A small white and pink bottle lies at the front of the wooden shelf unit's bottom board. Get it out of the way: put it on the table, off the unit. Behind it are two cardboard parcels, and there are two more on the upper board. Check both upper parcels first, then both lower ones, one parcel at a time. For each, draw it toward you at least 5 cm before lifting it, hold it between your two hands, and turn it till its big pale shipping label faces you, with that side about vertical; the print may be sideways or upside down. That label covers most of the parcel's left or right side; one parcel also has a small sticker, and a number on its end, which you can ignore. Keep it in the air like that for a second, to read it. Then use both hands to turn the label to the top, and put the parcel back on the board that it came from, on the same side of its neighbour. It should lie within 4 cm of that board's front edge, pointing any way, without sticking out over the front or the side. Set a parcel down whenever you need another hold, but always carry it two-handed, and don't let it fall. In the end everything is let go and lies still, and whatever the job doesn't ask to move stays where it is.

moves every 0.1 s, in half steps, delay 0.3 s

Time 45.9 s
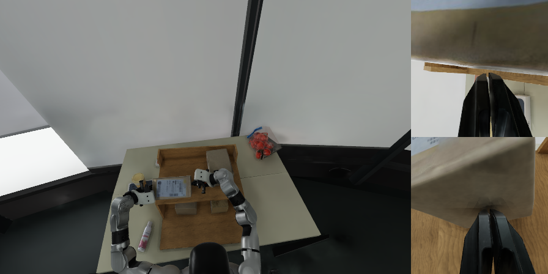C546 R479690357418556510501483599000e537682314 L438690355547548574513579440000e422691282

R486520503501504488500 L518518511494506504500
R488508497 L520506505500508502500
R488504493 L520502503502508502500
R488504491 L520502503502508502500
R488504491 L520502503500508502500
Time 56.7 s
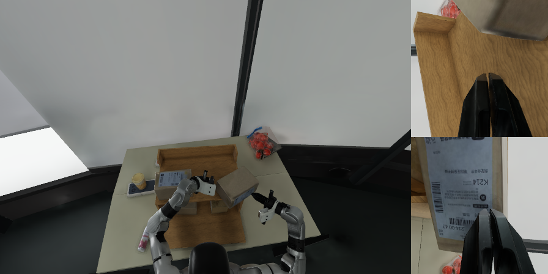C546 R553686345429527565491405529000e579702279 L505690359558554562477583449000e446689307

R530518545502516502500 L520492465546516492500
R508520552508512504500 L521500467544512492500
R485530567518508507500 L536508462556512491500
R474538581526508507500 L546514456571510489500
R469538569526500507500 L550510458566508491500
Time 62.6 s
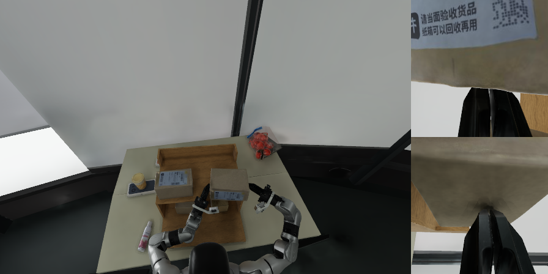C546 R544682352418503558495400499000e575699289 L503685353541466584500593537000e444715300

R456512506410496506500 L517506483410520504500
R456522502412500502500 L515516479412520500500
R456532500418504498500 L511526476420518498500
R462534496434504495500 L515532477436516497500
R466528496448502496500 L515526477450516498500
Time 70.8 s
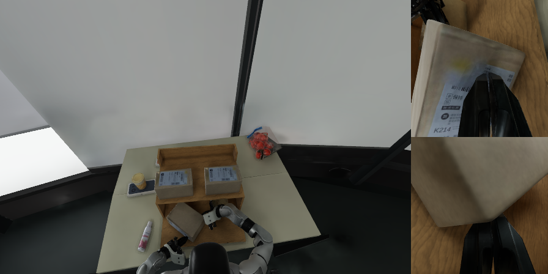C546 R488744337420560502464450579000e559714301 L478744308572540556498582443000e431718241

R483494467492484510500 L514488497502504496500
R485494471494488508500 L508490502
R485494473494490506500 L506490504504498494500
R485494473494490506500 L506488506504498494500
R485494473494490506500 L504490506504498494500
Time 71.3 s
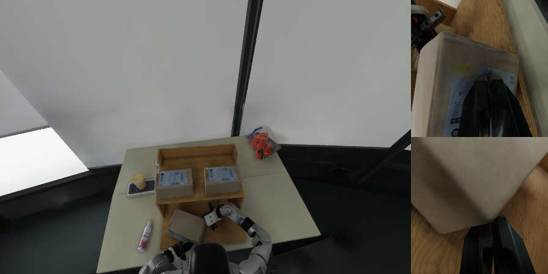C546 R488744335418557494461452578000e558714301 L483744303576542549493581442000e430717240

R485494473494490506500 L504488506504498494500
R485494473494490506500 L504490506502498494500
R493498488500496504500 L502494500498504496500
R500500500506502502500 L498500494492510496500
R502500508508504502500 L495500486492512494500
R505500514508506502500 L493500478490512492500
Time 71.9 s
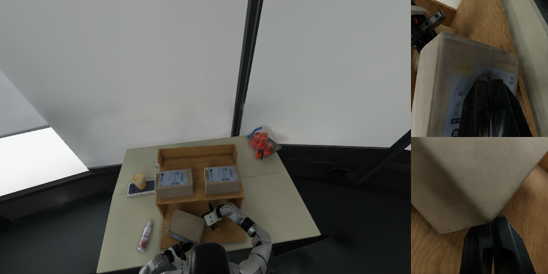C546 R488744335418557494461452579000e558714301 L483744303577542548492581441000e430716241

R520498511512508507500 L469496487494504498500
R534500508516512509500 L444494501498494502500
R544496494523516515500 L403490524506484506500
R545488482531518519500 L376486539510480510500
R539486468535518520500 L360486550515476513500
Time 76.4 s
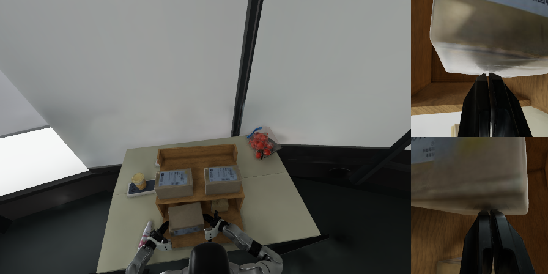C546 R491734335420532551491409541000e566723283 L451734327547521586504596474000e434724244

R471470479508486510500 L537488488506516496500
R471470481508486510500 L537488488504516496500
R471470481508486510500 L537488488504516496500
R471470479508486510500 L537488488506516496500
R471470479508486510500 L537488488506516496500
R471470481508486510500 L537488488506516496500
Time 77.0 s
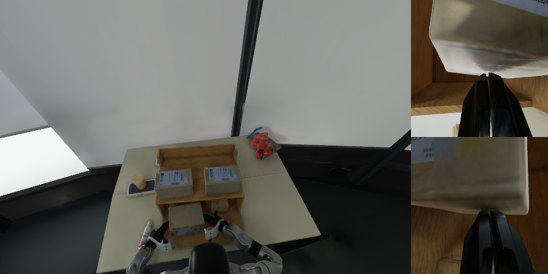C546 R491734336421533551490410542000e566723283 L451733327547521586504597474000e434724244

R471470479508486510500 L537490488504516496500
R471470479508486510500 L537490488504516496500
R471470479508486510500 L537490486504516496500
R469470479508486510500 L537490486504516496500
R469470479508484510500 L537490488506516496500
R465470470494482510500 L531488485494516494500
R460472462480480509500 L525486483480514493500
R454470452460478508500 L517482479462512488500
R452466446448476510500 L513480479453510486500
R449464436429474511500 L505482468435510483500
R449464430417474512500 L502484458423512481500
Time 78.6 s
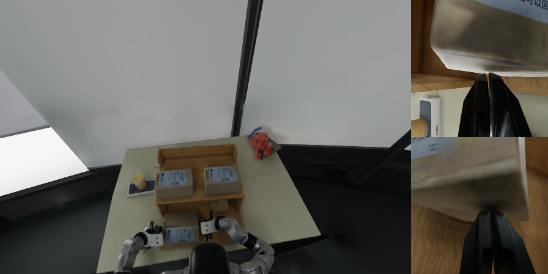C546 R484736323417556506484466593000e559723292 L444734318552569550513552415000e422704248

R476502463468488507500 L509506478475506485500
R483504479472492505500 L508506494488506489500
R486506493474494503500 L504510504494504492500
R485512511466496500500 L503518522494500494500
R485516523458498500500 L503526532492496494500
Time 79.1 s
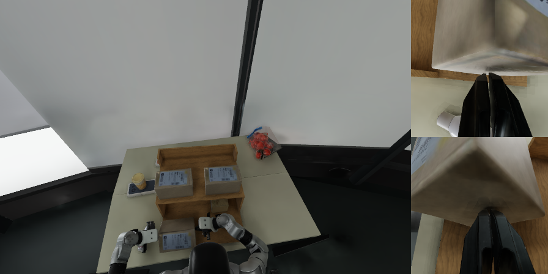C546 R482737319416553490485494599000e554724295 L442737313558576529516524404000e419698254

R483516523460500500500 L505530528488492493500
R483512517466500500500 L507534514484492493500
R484502505480496503500 L508528498486498495500
R484496497490494506500 L509522488488502495500
R484488491498494506500 L509514484492504498500
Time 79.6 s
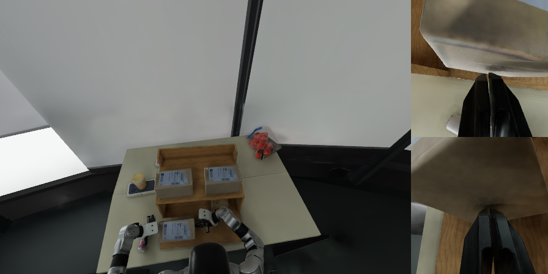C546 R482743325417552479488520597000e550722299 L441739322557576531522522405000e419699260

R482482495502494508500 L508506492
R482478497504494508500 L506500498
R482478497504494508500 L506498498
R482478497504494508500 L506498500
R482478499504494510500 L506498500
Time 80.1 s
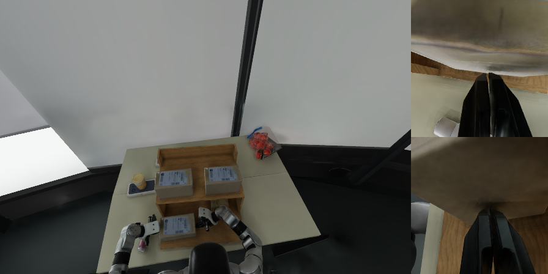C546 R482745325418552476488526596000e549722300 L441742320558577527523516404000e419700262

R482478499504496510500 L506496500
R482478499506496508500 L506496500
R482476499506496508500 L506496500
R482476499506494508500 L506496500
R484476499506494510500 L506496500
R484476499506494510500 L506496500
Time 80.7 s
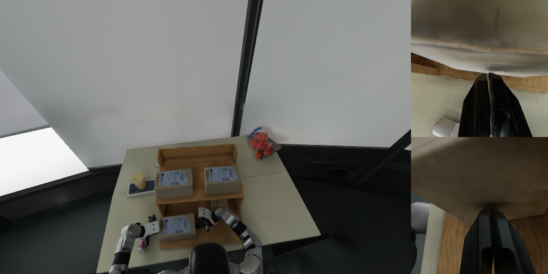C546 R482745324418552476488527596000e549722300 L441743320558577527524515404000e419700262

R492488500504498504500 L502498500506502494500
R502500502502500500500 L498498500510498492500
R508496504 L488498499512496493500
R514492507506500500500 L480492503514494497500
R526474509 L470478495514496499500
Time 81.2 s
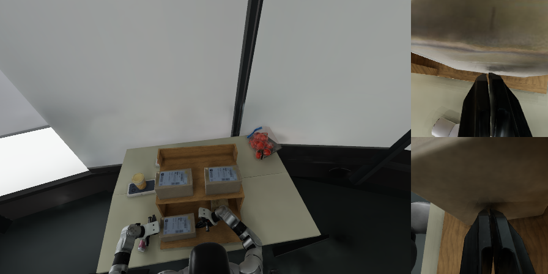C546 R482746324418552475488527596000e549722299 L441743319560576527524516404000e419701261

R532458511 L465466482514496499500
R539452518510502502500 L465444486516494495500
R543452522520504505500 L468428497520488491500
R553468532546510504500 L483396521525476475500
R558484537568516505500 L500372538530468459500
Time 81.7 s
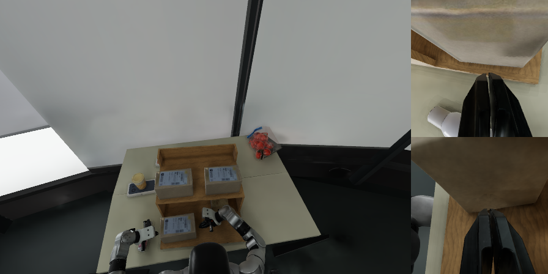C546 R489743324419554476489526596000e555721297 L437740315561571534527521406000e419700256

R564486547586520500500 L563390563530470449500
R568480553592520498500 L619422575526474445500
R570474557592520492500 L671462574512484454500
R572474555591522486500 L691490567498490464500
R574474555589522480500 L688510538485496485500
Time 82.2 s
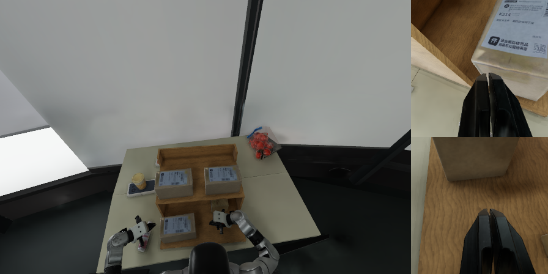C546 R503743329419557509500485599000e566721285 L444718325569542559552528419000e420699255

R576474553585522476500 L672526512474498501500
R572474549577520473500 L636556496469498521500
R570478545567520473500 L610578495470500535500
R564482541557520473500 L578606505472498547500
R560486537551518474500 L559616519476498553500
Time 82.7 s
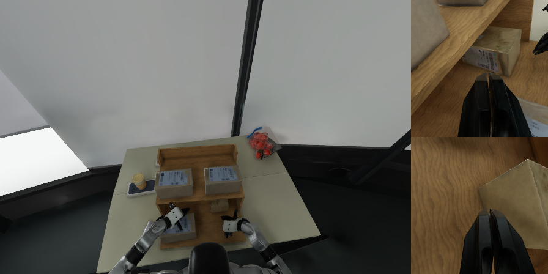C546 R520741338432549555509432573000e572720270 L486711336573533560556522420000e422700273

R549486532541516476500 L533606531480496553500
R543488526533514479500 L518586539486494549500
R529490519521510487500 L501550532495492532500
R519492513512506493500 L491524520499494516500
R512492511506504496500 L489504516504496506500
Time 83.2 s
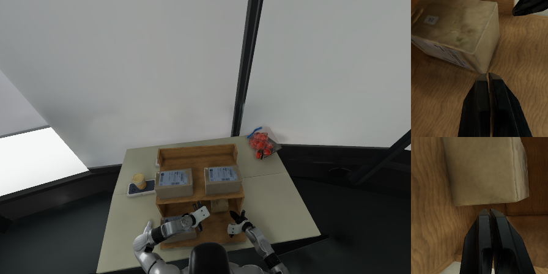C546 R530740344447537576503411545000e573719264 L502730338559564549545524414000e433705296

R510494508 L497496514
R508494506 L499494512
R508494506 L501490512
R508494506 L500492508
R504496504 L500494506
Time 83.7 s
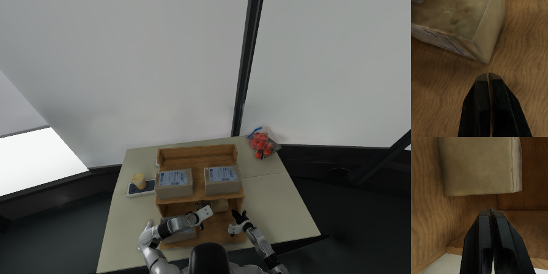C546 R531740344449536578501409542000e573719264 L501734340553569549545526415000e437705300

R502498502 L500496504
L500496502
L500498502
hold
hold
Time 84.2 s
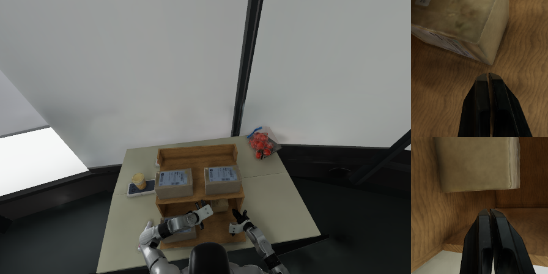C546 R532739345451535579501409541000e573720264 L501734341553568550545528415000e438704301

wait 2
R499502514510500494500 L503504516509508512500
R499504526519502487500 L507508530519516527500
R496510542531506475500 L504524552532526547500
R494514554537510468500 L499540564541530562500
R494514552533510467500 L495544562541524560500
R494514542525510471500 L492546550534518554500
R483512519515498481500 L499538530517510531500
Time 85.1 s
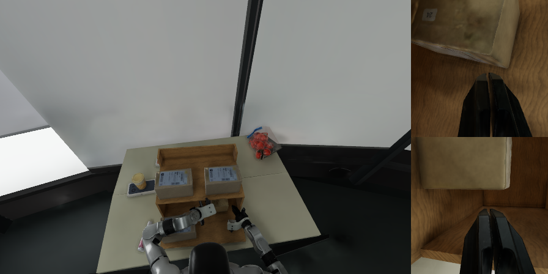C546 R531738353457525587492403524000e570722268 L503735349544570556524551417000e442701304

R470508505506484490500 L499534518505504514500
R500500500500500500500 L500500500500500500500
R500500500500500500500 L500500500
R490498498 L484504489
R494500500 L490500500
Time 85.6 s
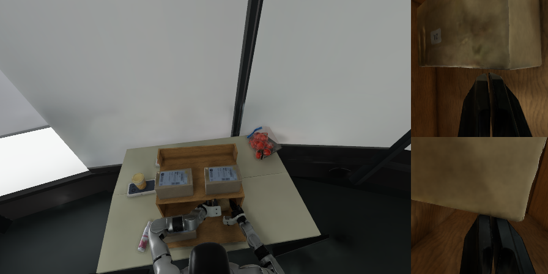C546 R531740359462519591479403512000e567726273 L508737354541566563506567426000e447698308

R494500498 L494498500e494496498
R494500498
R494500498
R494500498
R494500498
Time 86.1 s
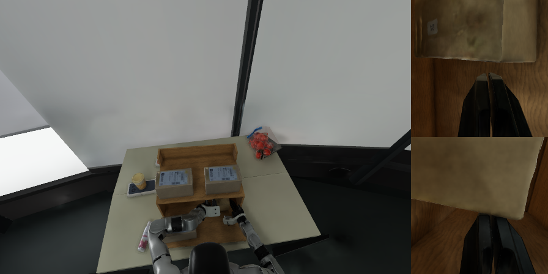C546 R530739358462518591481403511000e567726273 L506738353541567562508565425000e447698307

hold
hold
hold
hold
hold
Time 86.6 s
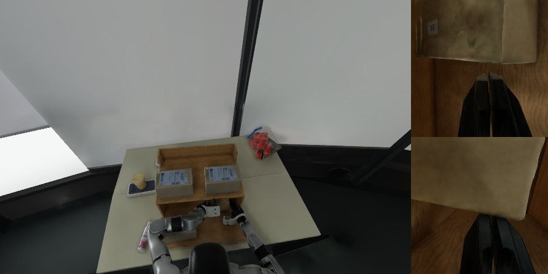C546 R530739358461519590480403512000e567726273 L506738353541567562508565425000e447699307

R508506490496504496500 L492510494504494510500
R515512483490508490500 L483520485509488520500
R517526485479510477500 L478542503497472516500
R516536495469512469500 L475558523484460505500
R508538508469506471500 L480544539480458489500
R503532516473502475500 L482522541487464479500
R505524512483502485500 L493508526493480484500
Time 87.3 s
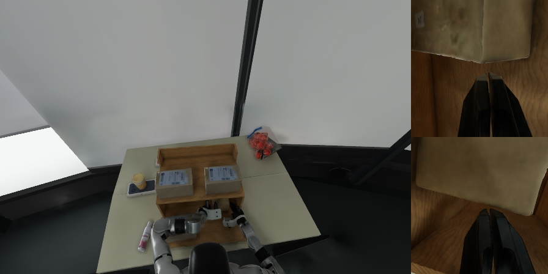C546 R531743356467533588470407524000e568725273 L504744352528571565512565425000e450701308

R508520502490502492500 L502500510498492490500
R508512498 L504498500
R506506500 L504500498
R506506500 L504502498
R508504500 L502502498
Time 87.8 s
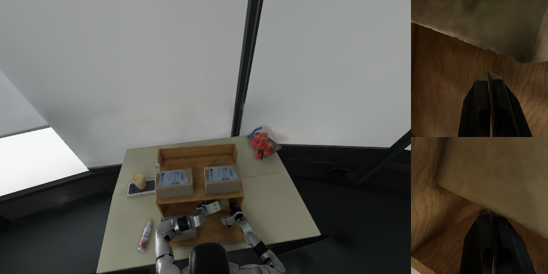C546 R530747358471546584461414533000e567724277 L501747358523572566529559425000e453706308

R506504500
R504502500
hold
hold
hold
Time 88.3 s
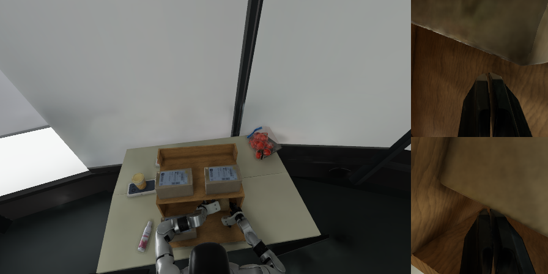C546 R531747358472546584461415534000e568724277 L502747358524572565529559425000e453706308

R486500499498490502500 L516500501498502494500
R472500499498478506500 L530500501499504486500
R454494492499466512500 L546494494497510476500
R445490486501458518500 L555486486495516472500
R459492474495468518500 L555484474495524478500
R474496463491478518500 L556484464497532484500
R484496449487486521500 L560484451499542488500
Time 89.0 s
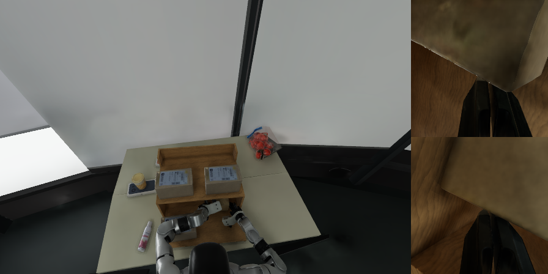C546 R529748358461546580458414529000e569722278 L505748357531571563533554422000e453707307

R493494442485488523500 L563488441498548492500
R505492432481488529500 L569486425500558494500
R511488428476488535500 L572486411502564494500
R519484425474486537500 L575486395506566490500
R525482425472482539500 L575486387507566488500
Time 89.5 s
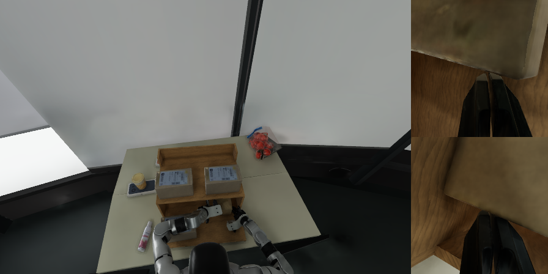C546 R533749349453549573465413536000e574716273 L511747349546572551516549415000e450706307

R531482425472478537500 L575488381509562484500
R535482424473476533500 L571492379509558484500
R529484427479474529500 L569492389509550484500
R525484433483476525500 L564492401507544486500e522524499
R517486443487480519500 L556492418507534486500e524524499
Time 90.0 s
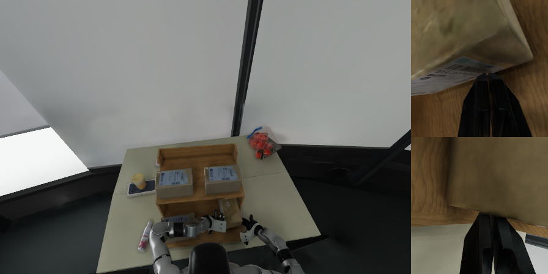C546 R544750333438555556476419553000e580706267 L523747328567568529483553417000e448705306

R510486446487482515500 L549490432507528488500
R504488456491484514500 L542488446506522490500
R502488462493486512500 L538488454504518490500
R493488474497488512500 L527488473504510490500
R487488481497492512500 L519488489504506492500
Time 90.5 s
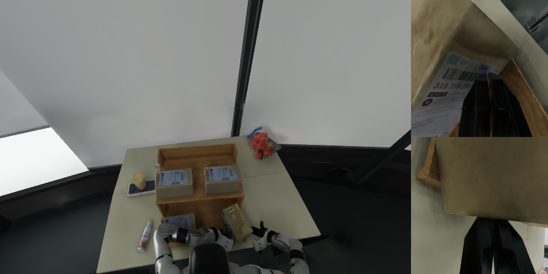C546 R552750323429556543476423559000e581702268 L533747311576564513466556424000e452709306

R485488487500494510500 L512488497504502492500
R483490487500494510500 L512488499504502494500
R482488489500494510500 L512488499504502494500
R482488489500494510500 L510488498504502494500
R482488489500494510500 L510488498504502492500
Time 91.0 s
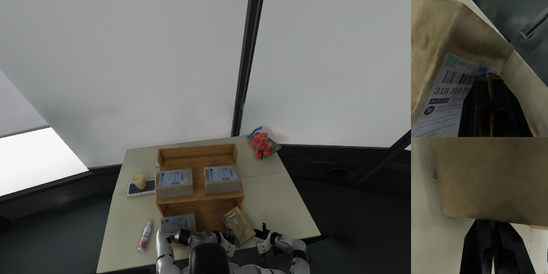C546 R554749321428556541475423559000e581702268 L535747307577563510463556426000e454709307

R482488489500494510500 L510488498504502492500
R494494498502498504500 L504492506504502496500
R508500504504500500500 L495496512506502500500
R516500509506502498500 L488496505
R522500511506506498500 L482498497504502500500
R528488507510512500500 L470494509504502504500
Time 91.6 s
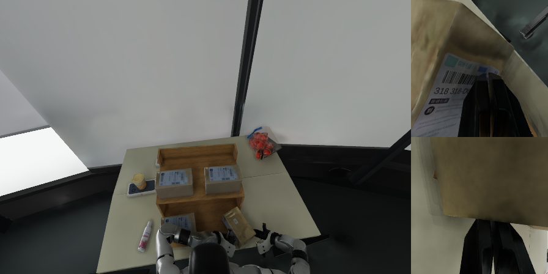C546 R554749321428555541474423558000e581702268 L535747308577563510463557427000e453709307

R528474503516514505500 L461490526506502508500
R530460491524520507500 L445476560511500513500
R531448487532524509500 L438466581517500513500
R525446483536528508500 L437460601521496513500
R519446483540530508500 L443460606521496513500
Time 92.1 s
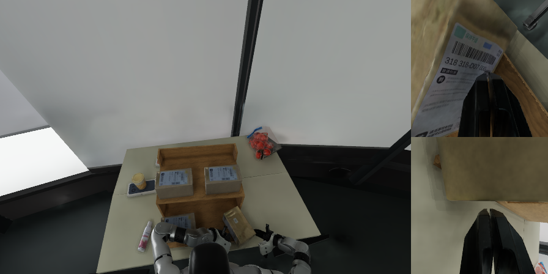C546 R558748320430552548478419555000e580703265 L528745312575565513461559430000e448704306

R513458485534524506500 L458468592518496511500
R508466490528520503500 L467476577514496507500
R495482484522518503500 L491494560514502499500e504510502
R483496473520518505500 L510504554518506495500e514524507
R463504468524522507500 L534516556527512489500
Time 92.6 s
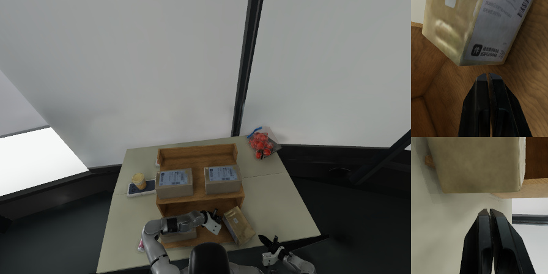C546 R562741313438536570492408540000e578700249 L516738333568569525456565438000e442695305

R447510466526524507500 L549520558533518485500
R445510474522522507500 L546520548531518485500
R449510484518516505500 L532522537525514489500
R470506491508508502500 L513512523512508495500
R486504493 L501506512
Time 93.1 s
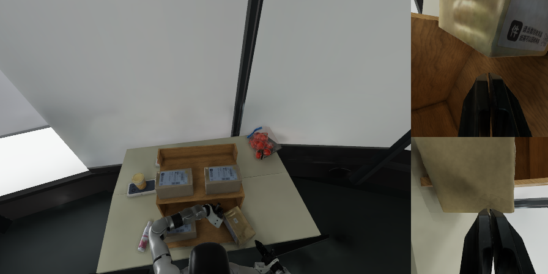C546 R554741307452517586503402521000e568707235 L524741344576558529456579457000e448701307

R496502494 L494502506
R498504494
R498504492
R498504492
R500500496
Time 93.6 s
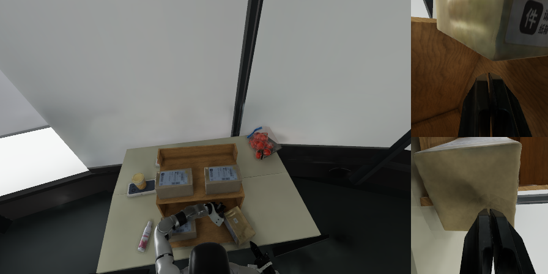C546 R550741307454513588503401516000e563710231 L526743347579555529456582463000e453703308

hold
hold
hold
hold
hold
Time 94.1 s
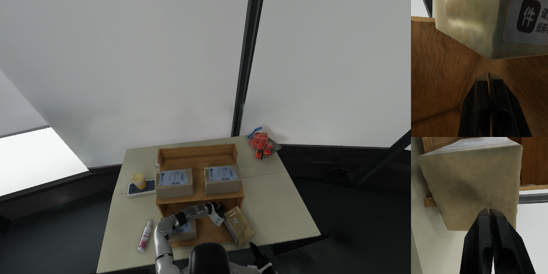C546 R550741306454513588504402517000e563710231 L526743347578555529456582464000e453703308

R489500514504500498500 L517500485498508498500
R479500525508500498500 L531500469496516498500
R479496523510500498500 L538500460492522498500
R481496513510498498500 L534502455492522498500
R484492507510496500500 L534504447490524496500
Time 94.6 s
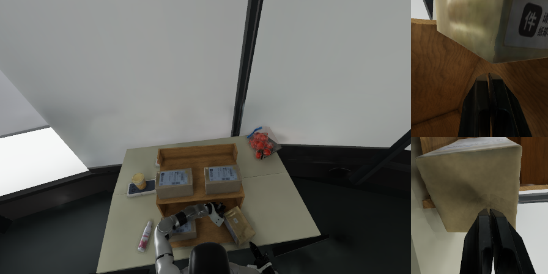C546 R549741308455511589505401514000e563710231 L528743345580554526456582464000e453703309

R482488507512496501500 L541504438488528495500
R491490516508498502500 L535504437488522495500
R501492526506500502500 L527504439488516495500
R512492543506504502500 L519496437486506491500
R520488555504508502500 L517490437484502489500
